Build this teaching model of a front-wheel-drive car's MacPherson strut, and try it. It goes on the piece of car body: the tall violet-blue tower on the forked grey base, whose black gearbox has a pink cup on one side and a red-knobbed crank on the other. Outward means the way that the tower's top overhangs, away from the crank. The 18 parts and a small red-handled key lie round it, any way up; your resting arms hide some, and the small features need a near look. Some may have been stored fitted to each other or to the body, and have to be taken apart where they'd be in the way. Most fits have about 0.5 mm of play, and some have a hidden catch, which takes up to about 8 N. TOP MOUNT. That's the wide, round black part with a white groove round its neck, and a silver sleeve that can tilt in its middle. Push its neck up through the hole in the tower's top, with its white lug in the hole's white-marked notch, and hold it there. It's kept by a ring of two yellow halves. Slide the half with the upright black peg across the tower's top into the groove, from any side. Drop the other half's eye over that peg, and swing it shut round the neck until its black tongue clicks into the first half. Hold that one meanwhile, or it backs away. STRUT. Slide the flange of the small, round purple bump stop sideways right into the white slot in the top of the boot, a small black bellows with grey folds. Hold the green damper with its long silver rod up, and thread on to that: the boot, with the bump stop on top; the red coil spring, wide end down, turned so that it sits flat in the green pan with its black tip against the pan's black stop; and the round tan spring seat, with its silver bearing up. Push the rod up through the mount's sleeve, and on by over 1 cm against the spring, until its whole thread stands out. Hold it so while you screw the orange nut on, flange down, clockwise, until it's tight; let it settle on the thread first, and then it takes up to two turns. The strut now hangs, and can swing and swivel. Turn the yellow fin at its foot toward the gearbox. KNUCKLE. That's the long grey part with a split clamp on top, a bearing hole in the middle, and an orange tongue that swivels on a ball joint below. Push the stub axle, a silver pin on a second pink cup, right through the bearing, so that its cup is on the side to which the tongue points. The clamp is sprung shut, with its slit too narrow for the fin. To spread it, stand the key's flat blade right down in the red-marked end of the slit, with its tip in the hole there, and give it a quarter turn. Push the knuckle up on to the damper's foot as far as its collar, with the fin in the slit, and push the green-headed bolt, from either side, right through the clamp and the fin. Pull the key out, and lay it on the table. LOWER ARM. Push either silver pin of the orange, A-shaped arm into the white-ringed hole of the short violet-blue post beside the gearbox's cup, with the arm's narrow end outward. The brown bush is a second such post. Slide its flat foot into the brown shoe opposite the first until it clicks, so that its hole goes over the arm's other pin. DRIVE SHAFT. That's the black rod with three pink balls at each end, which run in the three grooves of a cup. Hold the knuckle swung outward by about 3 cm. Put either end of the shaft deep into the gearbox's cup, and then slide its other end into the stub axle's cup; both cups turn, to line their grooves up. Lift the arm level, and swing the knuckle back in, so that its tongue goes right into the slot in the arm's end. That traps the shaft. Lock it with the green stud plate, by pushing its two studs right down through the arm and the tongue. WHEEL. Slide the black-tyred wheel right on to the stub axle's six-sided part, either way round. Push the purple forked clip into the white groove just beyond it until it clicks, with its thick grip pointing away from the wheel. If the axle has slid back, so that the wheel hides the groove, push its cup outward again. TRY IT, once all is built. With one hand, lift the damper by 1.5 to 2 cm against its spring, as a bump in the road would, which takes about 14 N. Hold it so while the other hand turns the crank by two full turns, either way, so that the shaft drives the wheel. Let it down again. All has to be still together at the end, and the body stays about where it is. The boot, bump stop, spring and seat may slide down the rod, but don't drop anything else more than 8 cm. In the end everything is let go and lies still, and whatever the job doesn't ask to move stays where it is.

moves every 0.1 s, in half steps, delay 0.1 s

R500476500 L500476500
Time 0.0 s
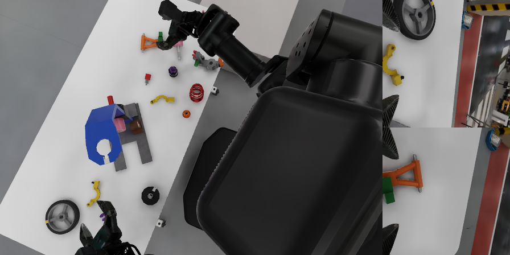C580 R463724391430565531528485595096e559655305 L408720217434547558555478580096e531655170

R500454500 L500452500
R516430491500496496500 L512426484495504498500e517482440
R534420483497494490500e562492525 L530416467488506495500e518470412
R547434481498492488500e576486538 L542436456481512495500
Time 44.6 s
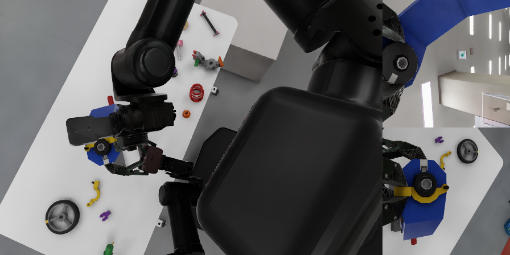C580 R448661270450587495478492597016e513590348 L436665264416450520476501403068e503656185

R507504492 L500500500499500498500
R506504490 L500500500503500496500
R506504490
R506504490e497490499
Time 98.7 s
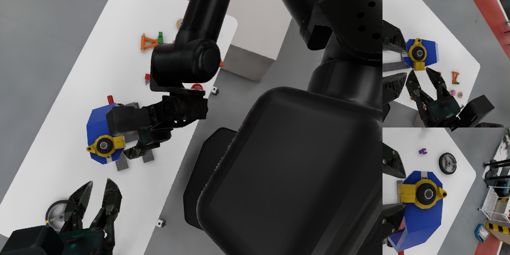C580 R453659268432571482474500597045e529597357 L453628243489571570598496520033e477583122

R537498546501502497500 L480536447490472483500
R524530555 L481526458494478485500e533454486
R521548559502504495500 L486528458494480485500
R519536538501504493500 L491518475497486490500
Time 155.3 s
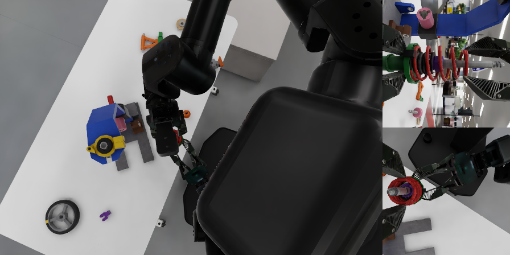C580 R483689276504597475401499483045e527602355 L484713277445499584584498555025e521656173

R502498499500508500490
R502500499500508500490
R499500498500508500490
R499500498500508500490
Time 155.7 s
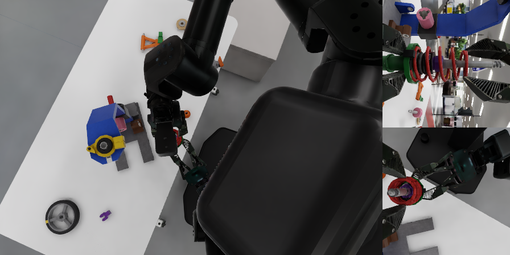C580 R484689276502597475401500489045e527603355 L484713277445499584584497555025e521656173

R499498498500508500490
R499498498498508501490
R500500500498508501490e508516498
R500500500500506500490
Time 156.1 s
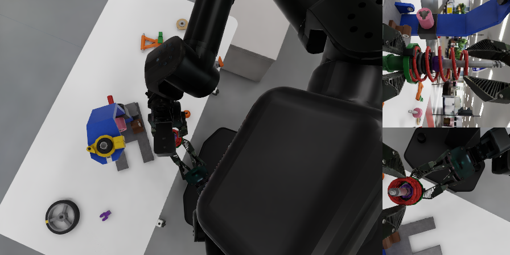C580 R484689275501597475400499494045e527604354 L484713277445499584584497555026e521656173

R500500500500506500490
hold
hold
hold
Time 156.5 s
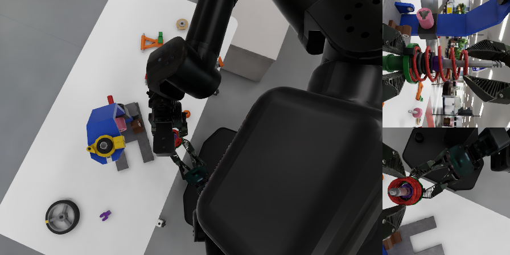C580 R484689275500597475400499497045e528606354 L484713277445499584584497555026e521656173

hold
R500500500500500500514
R500500500500500500514
R501500502500500500512
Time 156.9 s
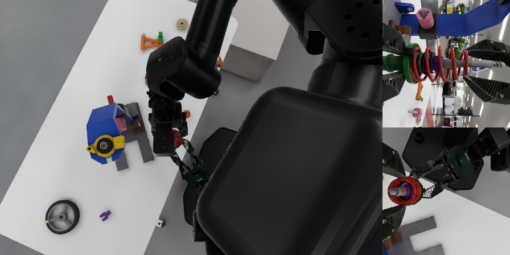C580 R483689275500597475400499497049e528606354 L484713277445499584584497555026e521656173

R501500502500500500506 L499504498
L499506498
L499504498
hold
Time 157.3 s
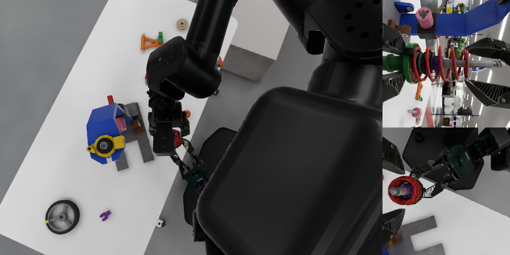C580 R483689276500597475400499497058e528606354 L484713277445499584584497555026e521656173

hold
L501504497
L501504497
hold
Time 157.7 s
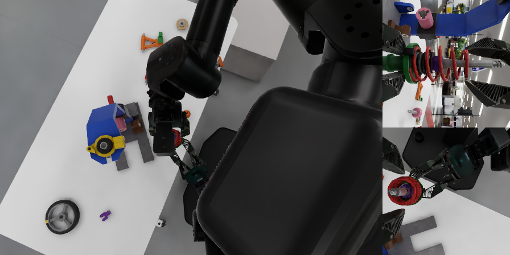C580 R483689275500597475400499497058e528606354 L484713277445499584584498555026e521656173

hold
hold
R500484504
R499470507
R496448514
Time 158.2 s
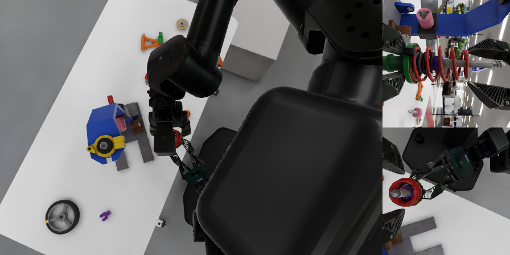C580 R484687276500597474400500497058e529605355 L484713277445499584584498555026e521656173

R496436518
R492432527501504502500
R493434533501506502500
R496472550500516504500
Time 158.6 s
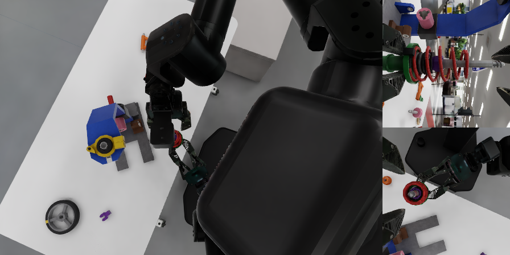C580 R484676280501597474400500498058e532600358 L484713277445499584584498555026e521656173

R497508564498524505500
R509526561497524502500
R508528560497526502500
R508532564498528501500
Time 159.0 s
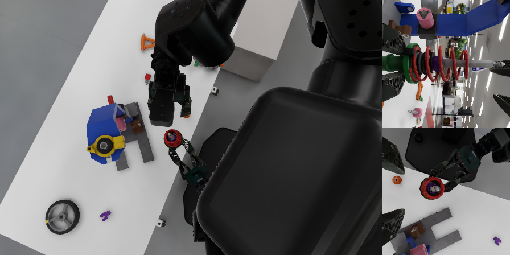C580 R484676291493596473401496513058e544597362 L484713277445499584584498555026e521656173

R507530562498526501500
R509530561497526502500
R507532567497528502500
R508530564498526501500
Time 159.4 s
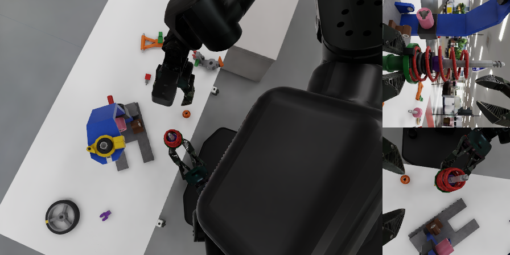C580 R485682303486595473405495531058e557596364 L484713277445499584584497555026e521656173

R508530564498524501500
R509532566497526504500
R509532566499526503500
R511532565498526501505
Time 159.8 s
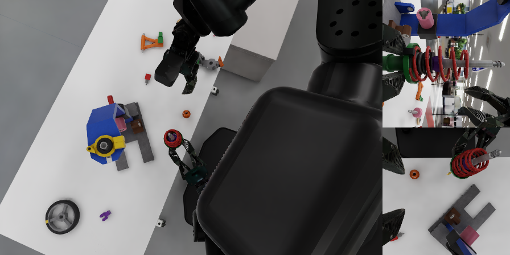C580 R486688316479594475412493547058e567593364 L484713277445499584584497555026e521656173

R506532565497526502505
R508530564498526501500
R509530566498526501500
R509534566498526501500
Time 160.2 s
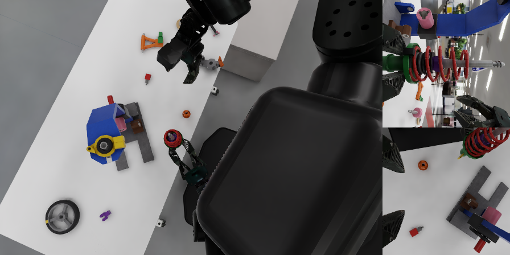C580 R486693328472593477422492562062e573591364 L484713277445499584584497555026e521656173

R511534565498526501500
R512532562497524502500
R512534567498526501500
R513532564498526501500
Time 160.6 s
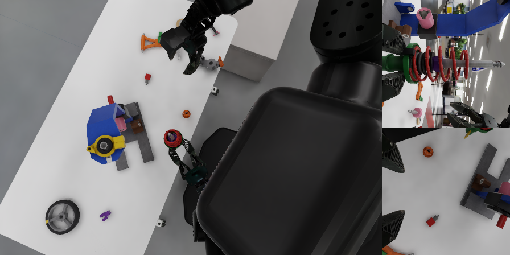C580 R487699340466592480434492575062e577589363 L484713277445499584584497555026e521656173

R511532560497524502500
R513534568498526501500
R513532564498526501500
R509532561498526501500
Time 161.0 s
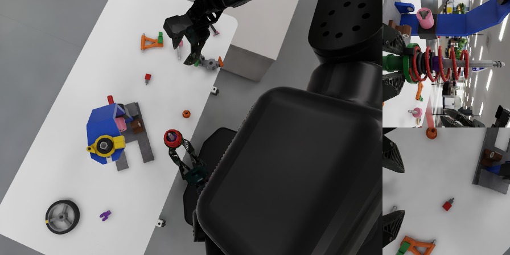C580 R488705353461591485449492586062e578589363 L484713277445499584584497555026e521656173

R509534566498526501500
R510532559497524502500
R511534560497524502500
R510536563499526503500
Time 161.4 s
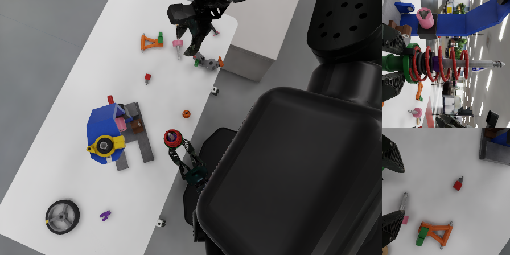C580 R489711366457590491466493594062e577591363 L484713277445499584584497555026e521656173

R510534559499524503500
R510534556497524502505
R508534564497526502505
R507532558498524501500
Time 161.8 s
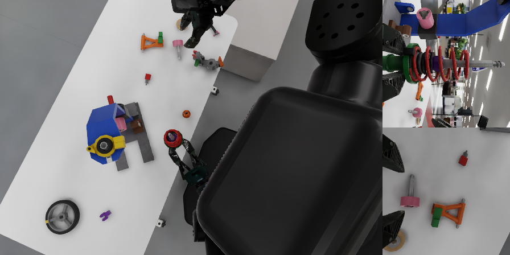C580 R491717378453588497483494598064e576594363 L484713277445499584584497555026e521656173

R509532557498524501500e494534494
R508534560497524504500e493540492
R513536557497524502500
R515536551496522500500
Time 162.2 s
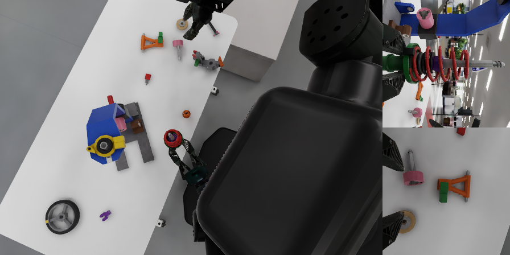C580 R492722391451587505501495600067e574600362 L484713277445499584584497555026e521656173

R501526547497522504500
R503524542497518504500
R502520533498514501500
R502514524498510501500
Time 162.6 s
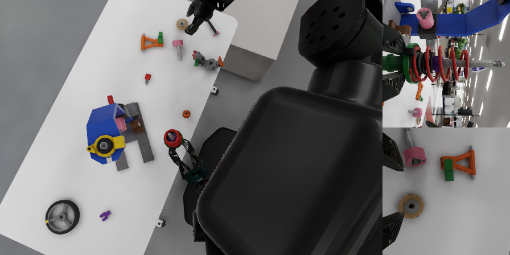C580 R493728401451587509514497599067e571605361 L484713277445499584584497555026e521656173

R498510517498508501500
R498508517498508501500
R499508514498508501500
R501508513498506501500
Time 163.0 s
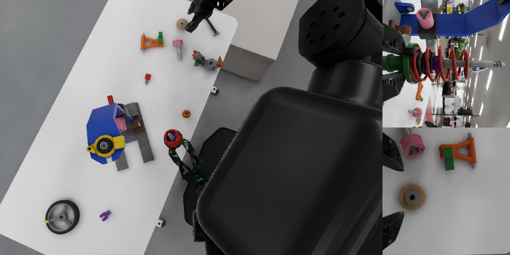C580 R494730405451586512520498598067e569608360 L484713277445499584584497555026e521656173

R500508512498506501500
R498506513499506503500
R497506511501506502500
R498506505
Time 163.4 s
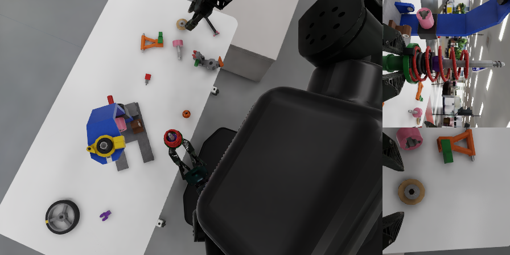C580 R494731407451586513524498597067e568610359 L484713277445499584584497555026e521656173

hold
hold
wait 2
R498502501500492500500
R498504501500484500500
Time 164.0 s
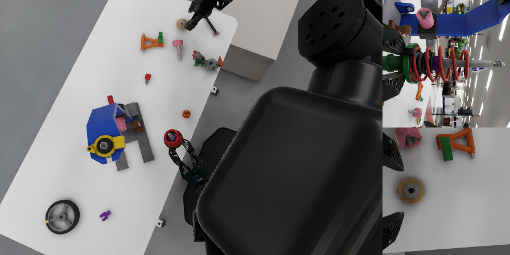C580 R494731408451586513524498597067e567611359 L484713277445499584584497555026e521656173

R493508504500476500500
R492510502500468500500
R491510505503468501500
R492512507503468501500
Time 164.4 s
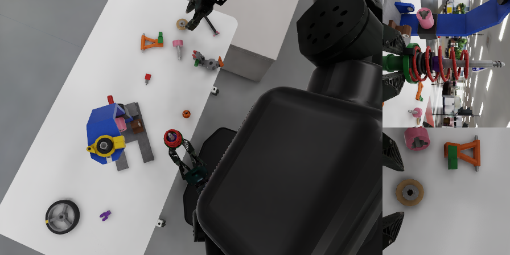C580 R493733408449586503504499600067e562615357 L484713277445499584584497555026e521656173

R490514503502466499500
R488514507503472501500
R490508503501482502500
R491514496503494498500
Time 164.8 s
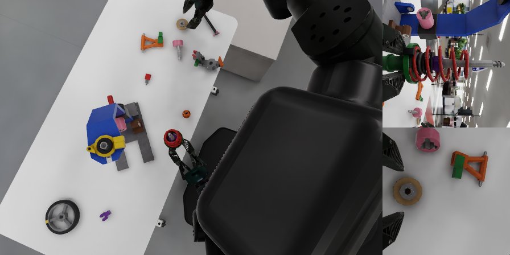C580 R492735408449586493482498598067e551624351 L484713277445499584584497555026e521656173

R491508500
R495502498
hold
hold
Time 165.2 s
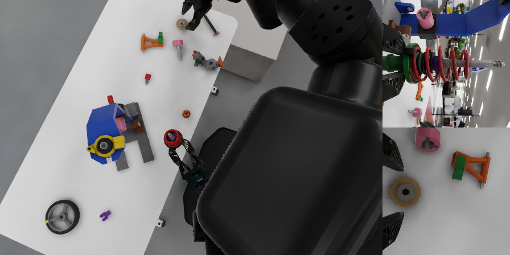C580 R491736408450586494481496598067e546628348 L484713277445499584584497555026e521656173

hold
hold
R498498501497506502460
R500496500500508500460
R503496498502512499460e577448549
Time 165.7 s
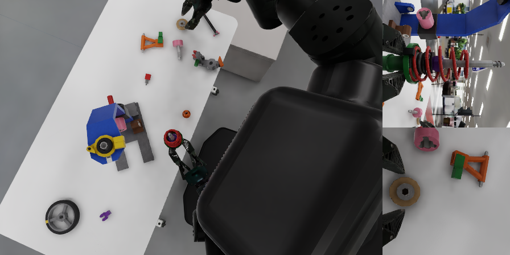C580 R490736408449586494483497599050e547627349 L484713277445499584584497555026e521656173

R511490496502524499486e597434556
R517484490498530501500e582440541
R516486487497530502514
R513488490497530502514
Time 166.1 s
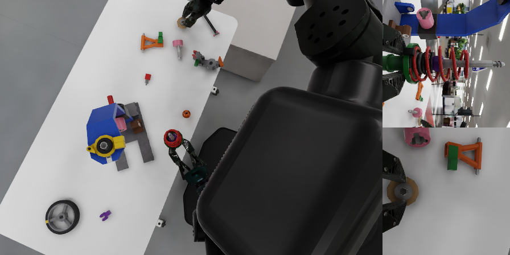C580 R491734409448585504502496600031e561617356 L484713277445499584584497555026e521656173

R512488493497530499528
R513488495497532499522
R510490492498526501524
R510494494500518500515
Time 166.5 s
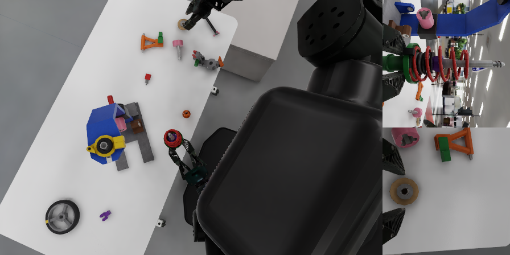C580 R492732408449585515525498597058e567612359 L484713277445499584584497555026e521656173

R509498495500510500509
R505500497
hold
hold
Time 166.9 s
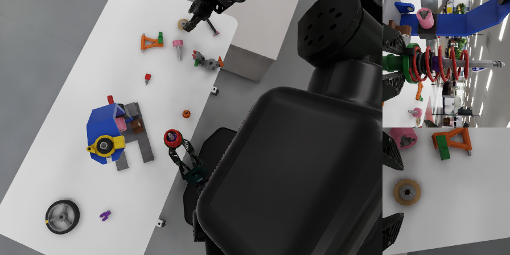C580 R493731407450585518531498595070e569610359 L484713277445499584584497555026e521656173

hold
R504498500498510501500
R508498498498522501500
R510500494499524498500
R510502490497524499500
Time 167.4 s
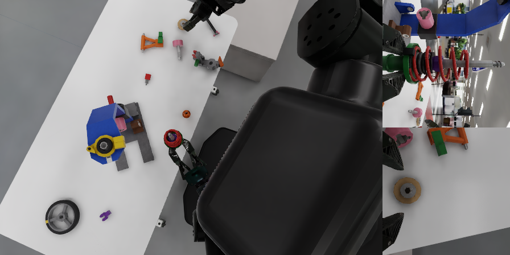C580 R494731407452585523541498591070e570610359 L484713277445499584584497555026e521656173

R505500493498514501500
R503502496
hold
hold
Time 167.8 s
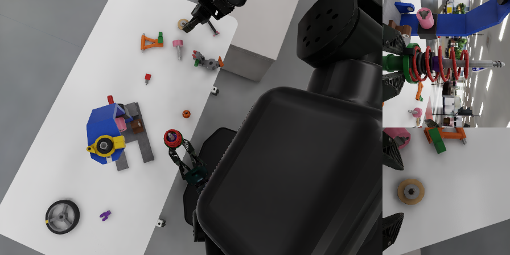C580 R495731406454585526548499587070e571609359 L484713277445499584584497555026e521656173

hold
R496508505499500498500
R490518508
R482524505
R481526503499498498500
R486524503
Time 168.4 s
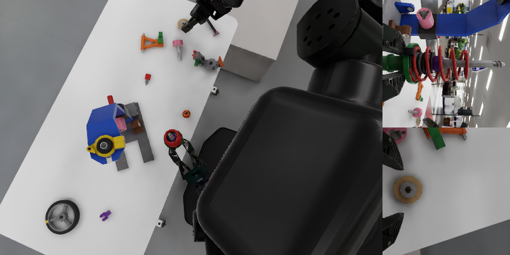C580 R493735408455585526548499587070e568613358 L484713277445499584584497555026e521656173

R488514502
R494512501
R494514501
R494516501
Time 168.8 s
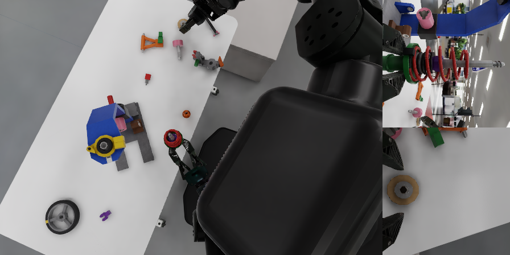C580 R491737409455586526548499588070e565616357 L484713277445499584584497555026e521656173

R493512499
R493512499
R493512499
R496508497
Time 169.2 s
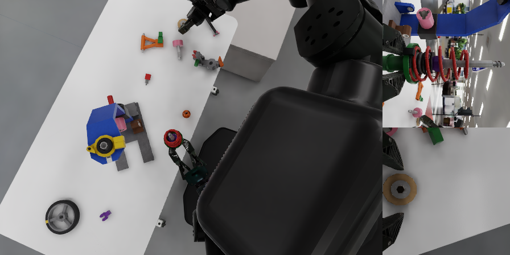C580 R490740410455586526548499588070e562618356 L484713277445499584584497555026e521656173

R498504497
R501502497499500498460
R501502497499500498460
R499502498500500500460
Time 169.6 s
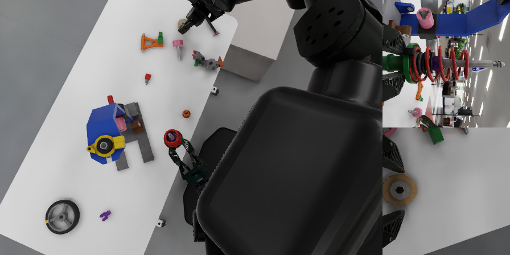C580 R490740410455586526548499588057e561619355 L484713277445499584584497555026e521656173

R499502498500500500460
R499502498500500500460
R502502499500500500460
hold
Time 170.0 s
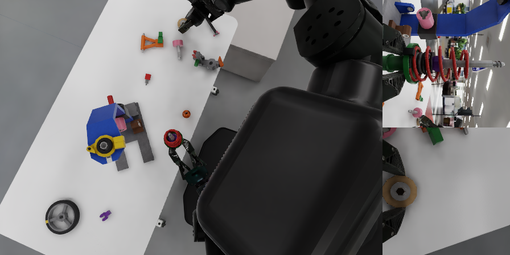C580 R490740410455586526548499588052e562619356 L484713277445499584584497555026e521656173

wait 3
R502484499
R502468499
R500438496500492500490
R497414490500484500490
R495406482502472499490
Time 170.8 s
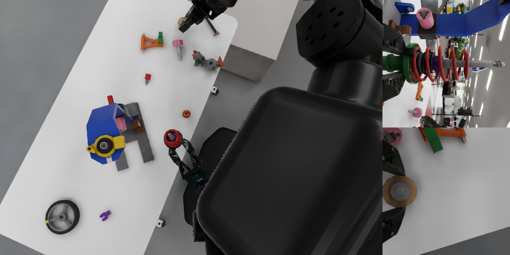C580 R490733407455586523545500589052e566613358 L484713277445499584584497555026e521656173

R493408474503464501490
R492418449501462502490
R496426431502464499490
R494442428502472499490
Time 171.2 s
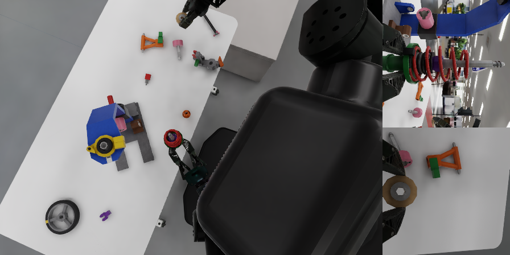C580 R489717398451586512521499598052e574599362 L484713277445499584584497555026e521656173

R493454433500478500490
R496464436500480500490
R496474463501486502490
R497474463500488500490
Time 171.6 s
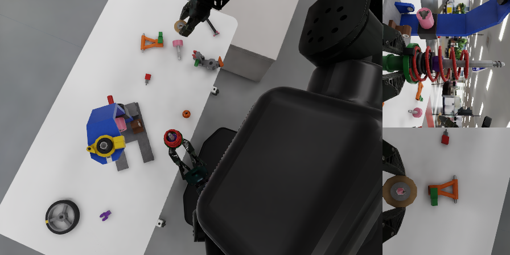C580 R488709384450587504506499600052e578591363 L484713277445499584584497555026e521656173

R496468447502484499490
R492462436503480501490
R490472462501486502490
R493472463501488502490
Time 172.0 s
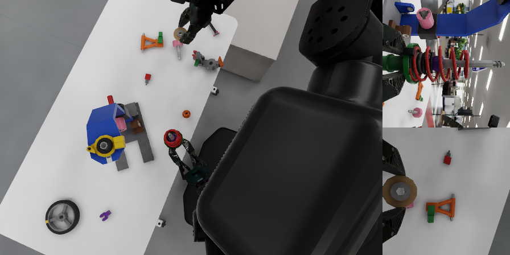C580 R488704374451587499495499600052e580587362 L484713277445499584584497555026e521656173

R494466448501484502490
R490462437501480502490
R493472463500486500490
R492472461500486500490
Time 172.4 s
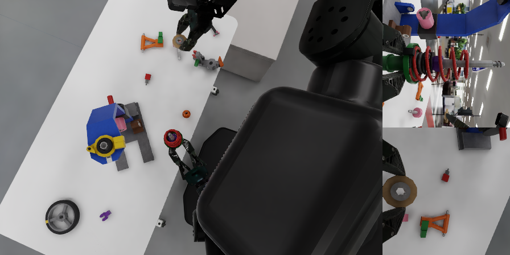C580 R488700363451587493484499599052e582584362 L484713277445499584584497555026e521656173

R492466449503484501490
R489460435501480502490
R493472463501488502490
R492472461501488502490
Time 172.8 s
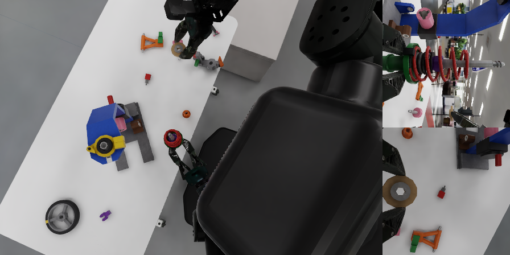C580 R487695352453587488473499596052e582582362 L484713277445499584584497555026e521656173

R494468448503482501490
R489460435501480502490
R492472461501488502490
R492472461501486502490
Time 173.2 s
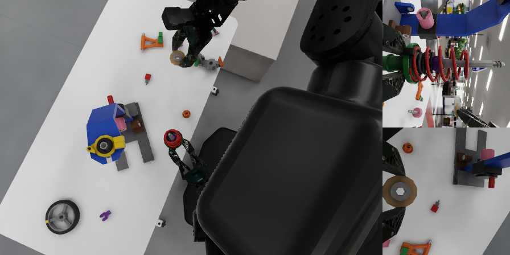C580 R486690342454587483463499593052e583581362 L484713277445499584584497555026e521656173

R494468448503482501490
R489460435501480502490
R490472457501486502490
R490472457499486503490
